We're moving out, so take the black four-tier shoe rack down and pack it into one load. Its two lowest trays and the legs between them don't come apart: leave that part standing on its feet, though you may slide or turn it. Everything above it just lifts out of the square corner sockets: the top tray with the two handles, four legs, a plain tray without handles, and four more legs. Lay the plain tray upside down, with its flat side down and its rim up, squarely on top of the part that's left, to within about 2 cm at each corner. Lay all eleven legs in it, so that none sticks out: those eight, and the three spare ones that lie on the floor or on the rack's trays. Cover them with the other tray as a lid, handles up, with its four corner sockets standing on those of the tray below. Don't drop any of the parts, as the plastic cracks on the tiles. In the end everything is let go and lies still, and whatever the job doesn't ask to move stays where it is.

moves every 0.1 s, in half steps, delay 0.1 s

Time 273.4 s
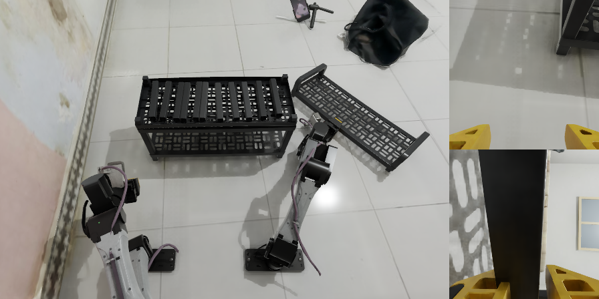C559 R631730421580506560503400506018 L418702343491564576599495516047

R503482501
R503484501
R503484501
R503484501
R503484501
R503484501
R503484501
R501484502
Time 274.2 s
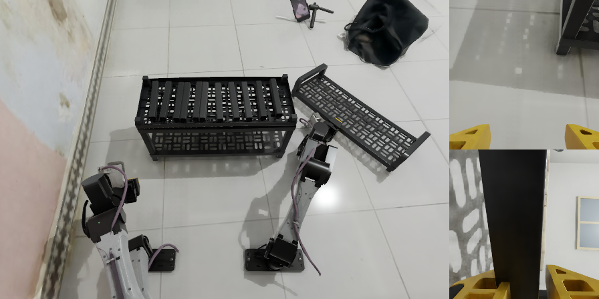C559 R631730421580506560503400506018 L418702343491564576599495516047

R501486502
R499486503
R499486503
R499486503
R499486503
R499486503
R499486503
R499486503
R499488503
R499488503
R500444504512500497490
R502400506519498493490
R502386499519498493490
R498376494518498491490
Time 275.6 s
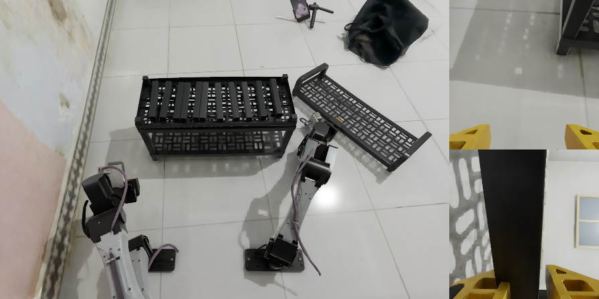C559 R631727421581504559502400505018 L418702343491564576599495516047

R499376484515498490490
R498392478509498492490
R498400468506498494490
R499398458504496495490
R499388446505496497490
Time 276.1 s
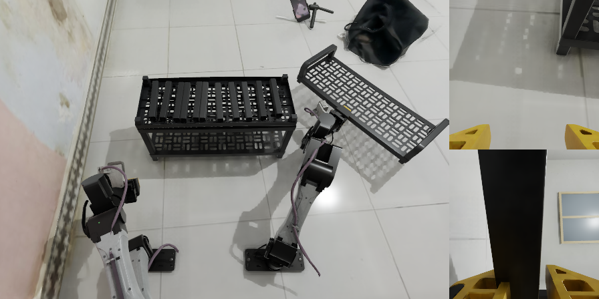C559 R631705419581495559496400498018 L418702343491564576599495516047

R502376440505496497490
R497366436505496497490
R490366435505496497490
R477368438504496500490
R469376444504494500490
